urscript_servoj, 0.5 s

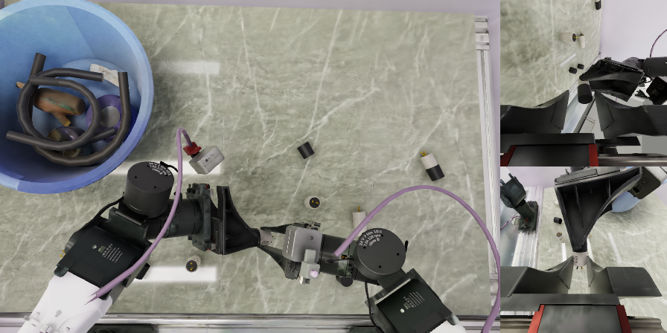R joints 33 78 37 17 -44 -17, 236 -13 151, 15 94 -30, 99 -16 -1, 26. L joints -26 89 56 -16 49 -43, 245 23 160, 5 -87 -50, -6 -50 86, 56. Camera 307 29 701, 10 -3 -99, 2 -100 3
servoj([0.5834, 1.3587, 0.6392, 0.2886, -0.7753, -0.2991]) # right
rq_move(176) # right
servoj([-0.4583, 1.5573, 0.9736, -0.2729, 0.8520, -0.7578]) # left
rq_move(88) # left

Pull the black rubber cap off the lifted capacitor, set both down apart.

rq_move(255) # right
servoj([-0.4848, 1.5349, 1.0137, -0.3590, 0.7921, -0.7373]) # left
